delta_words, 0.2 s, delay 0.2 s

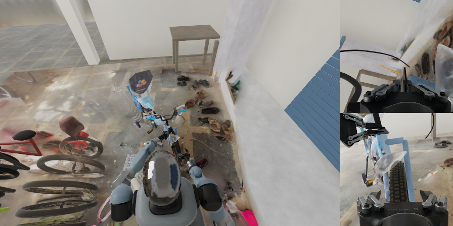R 78 1258 636, -35 34 87, 94 13 32, 81. L -14 1148 797, 66 17 73, 10 94 -31, 8. Camera 1670, -2 74 67, 100 3 0

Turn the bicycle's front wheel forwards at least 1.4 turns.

R right 0 tipaway 0 close 1 L right 1 up 44 away 10 tipaway 1 tipright 2 close 8
